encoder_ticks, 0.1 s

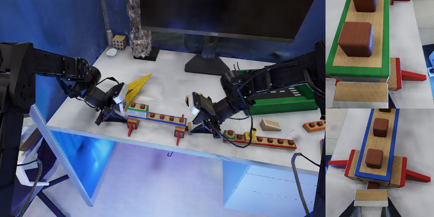R joints 10 118 74 -33 -42 -71, 371 -109 23, 1 69 -73, 100 -4 -3, 31. L joints -5 138 102 -57 50 96, 417 119 19, -15 -78 -61, -98 19 0, 31. Camera -57 8 536, 71 -2 -71, 0 -100 3
2163,3387,2887,1675,1576,1237,31,1988,3614,3205,1402,2617,3141,31

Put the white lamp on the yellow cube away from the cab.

2155,3372,2815,1765,1538,1293,0,1988,3614,3204,1403,2618,3141,0
